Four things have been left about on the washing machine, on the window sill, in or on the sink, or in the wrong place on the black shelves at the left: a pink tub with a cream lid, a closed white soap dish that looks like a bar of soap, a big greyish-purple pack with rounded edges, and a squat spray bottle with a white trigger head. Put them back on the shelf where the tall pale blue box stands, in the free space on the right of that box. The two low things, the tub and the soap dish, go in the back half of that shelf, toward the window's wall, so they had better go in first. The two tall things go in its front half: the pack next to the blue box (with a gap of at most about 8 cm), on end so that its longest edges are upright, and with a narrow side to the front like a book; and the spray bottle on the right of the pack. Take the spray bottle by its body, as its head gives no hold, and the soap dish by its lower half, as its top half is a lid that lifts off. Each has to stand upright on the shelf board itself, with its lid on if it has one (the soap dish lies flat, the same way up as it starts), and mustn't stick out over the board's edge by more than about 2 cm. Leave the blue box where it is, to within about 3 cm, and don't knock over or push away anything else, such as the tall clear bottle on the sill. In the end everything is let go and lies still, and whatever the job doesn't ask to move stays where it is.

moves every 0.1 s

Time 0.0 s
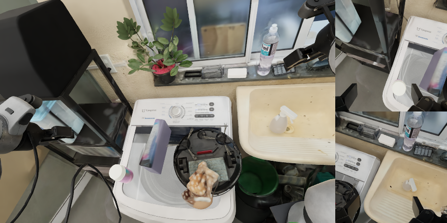C549 R576600358493586550598498518088e587559206 L385605322491589545599502517088e430558178

R498503505 L499507499
R497507510 L499514498500501500500
R494513520499499500500 L495525498502507500500
R491518529499497500500 L491532499503512500500
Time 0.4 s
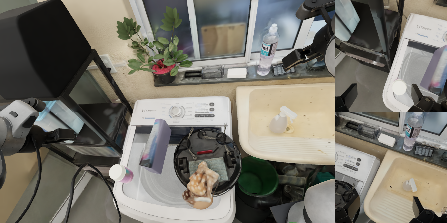C549 R576602360493587549598498519088e587556208 L385609322492589545599501514088e429558178

R488522537498494499500 L487533500505519499500
R487525542496491498500 L487531502506523499500
R487525545494487497500 L489527504507527499500
R487523548493484497500 L491526506508528499500
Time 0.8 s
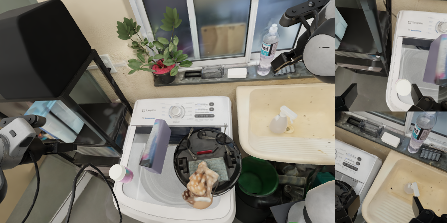C549 R573609368491588546597497525088e589548218 L380618321502587549600500497088e424558177

R488521550493481496500 L493527506508528499500
R488521551492479495500 L494528505508528499500
R488521551492479494500 L496531504509528499500
R488521551493479494500 L497533502509527498500
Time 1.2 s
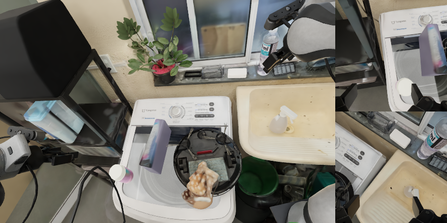C549 R569617380487593536589495545088e591537239 L378628321520582553594499466088e411558176

R487522551493479494500 L499536500510527498500
R487522551494478494500 L501538499511526498500
R487523551494478493481 L503541497512526498500
R488523550494478492481 L504543496512525497500
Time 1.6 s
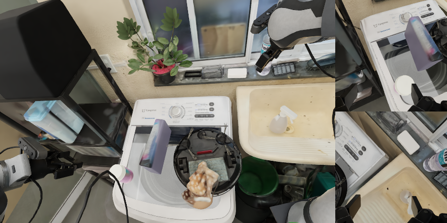C549 R566624392487595527577493563080e588531259 L378640319538575554582500443088e398560177

R488523549495478492484 L506544495512523497500
R488523548494478492495 L506544494512522497500
R488523547495478492500 L505544493512521496500
R488522547495478492500 L504544493511520496500
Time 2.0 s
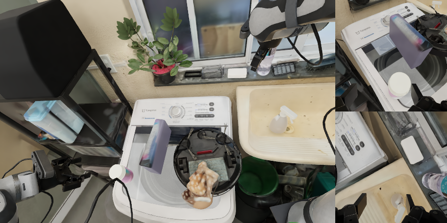C549 R563632404490597520562490578069e582531277 L382653316553566554568505427088e386565178

R488522547496478492500 L502545492510518496500
R488522547496478492500 L502546491508517496500e451523511
R488522547496479492500 L500545491506514497500e456522511
R489522547497479492500 L499543492504512498500
